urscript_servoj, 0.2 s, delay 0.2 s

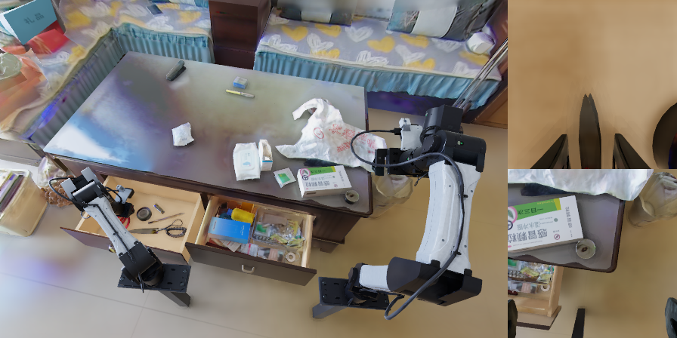R joints -12 76 98 -85 -5 -12, 269 -351 629, 47 0 -88, 3 -100 2, 98. L joints 48 172 99 -7 19 54, 341 613 31, 36 -10 -93, -13 -99 5, 30. Camera -177 10 1217, 57 2 -82, 7 -100 3
servoj([-0.2100, 1.3293, 1.7174, -1.4805, -0.0926, -0.2148]) # right
rq_move(0) # right
servoj([0.8458, 2.9993, 1.7315, -0.1294, 0.3354, 0.9376]) # left
rq_move(178) # left

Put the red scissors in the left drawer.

servoj([0.8973, 2.7848, 1.5608, -0.2157, 0.3469, 1.0107]) # left
rq_move(176) # left
